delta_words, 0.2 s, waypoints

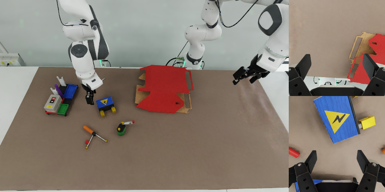R -262 813 582, -2 100 -1, 3 -1 -100, 81. L 481 579 526, -8 99 8, -98 -6 -18, 88. Camera 891, 3 80 60, 100 -4 0

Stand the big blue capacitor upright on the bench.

R right 28 down 6 near 5 tipaway 1 ccw 9 tipright 1 close 1
